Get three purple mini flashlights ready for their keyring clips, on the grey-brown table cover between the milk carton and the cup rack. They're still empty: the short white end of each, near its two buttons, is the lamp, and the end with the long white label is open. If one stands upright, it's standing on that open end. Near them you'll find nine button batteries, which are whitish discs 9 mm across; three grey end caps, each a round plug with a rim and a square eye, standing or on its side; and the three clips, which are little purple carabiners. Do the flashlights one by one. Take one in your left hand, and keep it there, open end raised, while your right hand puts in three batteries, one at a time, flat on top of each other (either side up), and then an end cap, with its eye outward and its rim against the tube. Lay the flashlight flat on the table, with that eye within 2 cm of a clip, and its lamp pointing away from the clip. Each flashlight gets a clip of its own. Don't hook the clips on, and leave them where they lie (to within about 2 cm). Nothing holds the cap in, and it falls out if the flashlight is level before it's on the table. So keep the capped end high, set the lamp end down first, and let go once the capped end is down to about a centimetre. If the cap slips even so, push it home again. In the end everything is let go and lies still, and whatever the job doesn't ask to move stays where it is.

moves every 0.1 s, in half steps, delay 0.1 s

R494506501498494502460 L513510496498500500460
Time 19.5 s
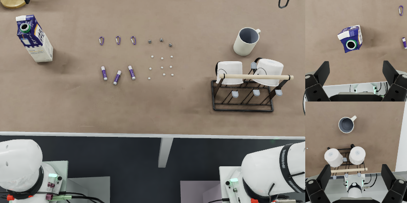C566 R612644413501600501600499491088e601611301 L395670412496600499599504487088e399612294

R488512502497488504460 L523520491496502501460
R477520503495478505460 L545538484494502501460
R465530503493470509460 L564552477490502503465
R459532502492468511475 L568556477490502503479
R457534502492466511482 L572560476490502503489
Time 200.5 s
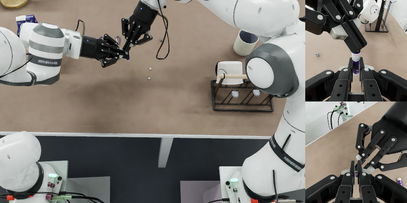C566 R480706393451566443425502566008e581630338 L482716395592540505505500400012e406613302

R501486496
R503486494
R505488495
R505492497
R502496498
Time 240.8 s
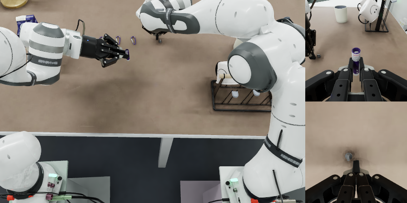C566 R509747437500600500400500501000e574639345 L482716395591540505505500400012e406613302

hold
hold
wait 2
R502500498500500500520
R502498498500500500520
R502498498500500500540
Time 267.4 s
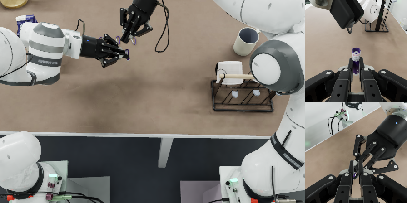C566 R479697395450564442424500565012e583631340 L482716395591540505505500400012e406613302

R510524487504504499490
R510524487504504499490
R510526489
R510526489
R509524491
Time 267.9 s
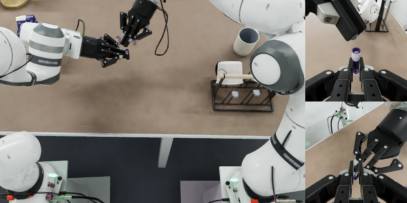C566 R479700394450564442425501566012e583631340 L482716395591540505505500400012e406613302

R509524491
R509522493
R509522493
R509518495
R509516495
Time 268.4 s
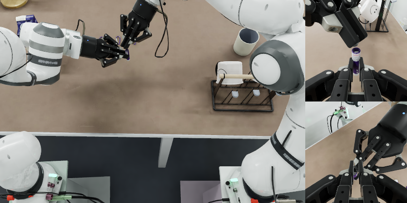C566 R479703394450564442425502566012e583631340 L482716395591540505505500400012e406613302

R509514495
R509512495
R509512495
R509512495
R511510493
R511504493
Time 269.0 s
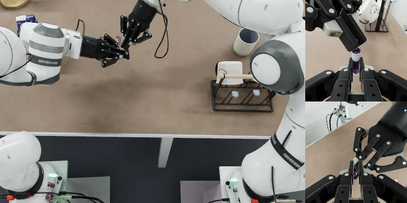C566 R479704394449564443425500566012e583631340 L482716395591540505505500400012e406613302

R509496493
R507492495
R505494497
hold
hold
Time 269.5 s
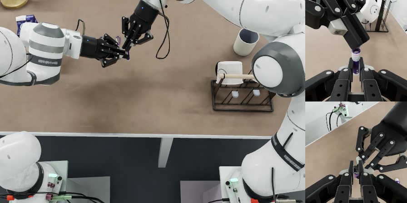C566 R480704393449566444425499567012e584629338 L482716395591540505505500400012e406613302

R497502504
R497502504
R497502504
R495502503
R496502501
R496502501
R496502501
R496502501
R496502501
R496500501
R495498503
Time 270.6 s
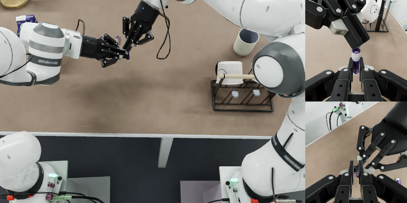C566 R481705393449566444426500567012e584629337 L482716395591540505505500400012e406613302

R495496503
R495496503
R496496501
hold
hold
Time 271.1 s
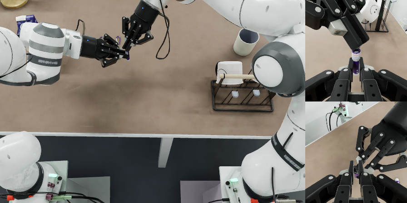C566 R480704393449565444426499567012e584629338 L482716395591540505505500400012e406613302

hold
hold
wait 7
R502500500500500498522
R502500500500500498521
R502500500500500498521
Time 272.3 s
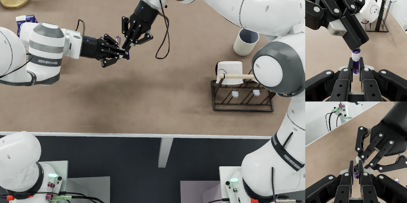C566 R480704393449565444425499567017e584629338 L482716395591540505505500400012e406613302

R502500500500500498511
hold
hold
hold
hold
hold
